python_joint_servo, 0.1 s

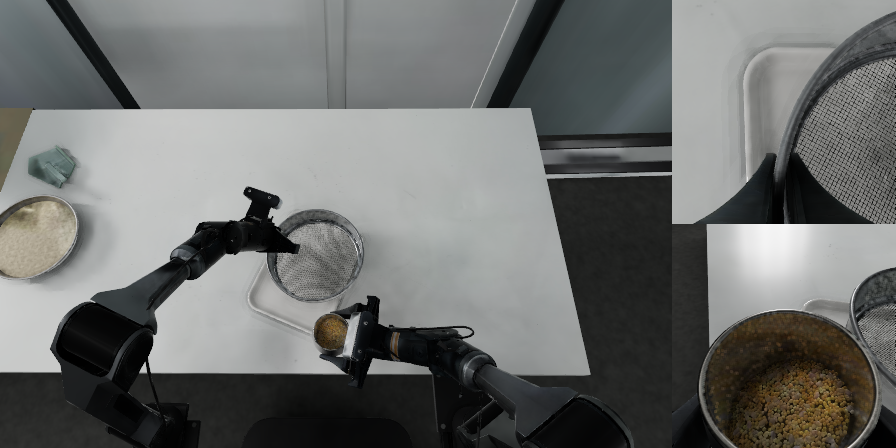R joints 35 81 -17 -63 -42 33, 157 -28 110, 19 85 -49, 97 -23 -1, 75. L joints -22 105 -62 -24 24 18, 381 95 68, 37 -32 -87, -41 -90 15, 6. Camera 22 -47 926, 41 2 -91, 1 -100 -1
right.servo_j([0.619, 1.416, -0.302, -1.098, -0.740, 0.573])
right.gripper.move(0.075)
left.servo_j([-0.392, 1.826, -1.085, -0.411, 0.417, 0.313])
left.gripper.move(0.006)

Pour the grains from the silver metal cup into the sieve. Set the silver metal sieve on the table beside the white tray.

right.servo_j([0.620, 1.402, -0.302, -1.095, -0.736, 0.581])
right.gripper.move(0.033)
left.servo_j([-0.390, 1.818, -1.085, -0.415, 0.420, 0.316])
left.gripper.move(0.000)
